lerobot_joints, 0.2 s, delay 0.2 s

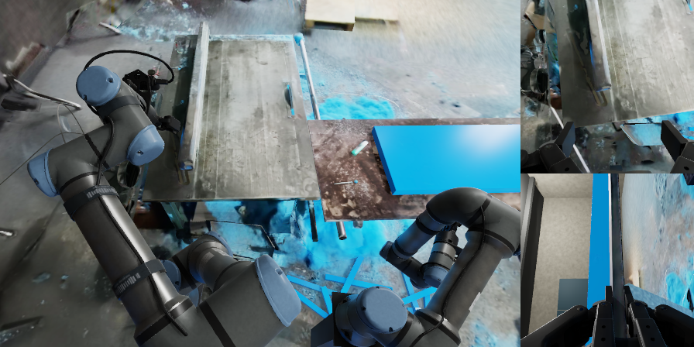R joints -126 -165 -115 100 99 89, 440 -727 666, 89 -45 0, -1 0 -100, 13. L joints -46 -54 -111 -85 71 40, 375 360 1088, 46 -2 -89, 1 -100 2, 88. Camera -179 24 1732, 56 4 -83, 10 -99 2
{"right_j1.pos": -125.7, "right_j2.pos": -165.3, "right_j3.pos": -114.6, "right_j4.pos": 99.7, "right_j5.pos": 98.7, "right_j6.pos": 88.9, "right_grip.pos": 15, "left_j1.pos": -45.7, "left_j2.pos": -54.3, "left_j3.pos": -110.8, "left_j4.pos": -85.0, "left_j5.pos": 70.5, "left_j6.pos": 39.6, "left_grip.pos": 100}

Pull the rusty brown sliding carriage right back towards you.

{"right_j1.pos": -128.3, "right_j2.pos": -165.6, "right_j3.pos": -115.8, "right_j4.pos": 101.4, "right_j5.pos": 101.1, "right_j6.pos": 88.8, "right_grip.pos": 0, "left_j1.pos": -45.7, "left_j2.pos": -54.3, "left_j3.pos": -110.8, "left_j4.pos": -85.0, "left_j5.pos": 70.5, "left_j6.pos": 39.6, "left_grip.pos": 100}
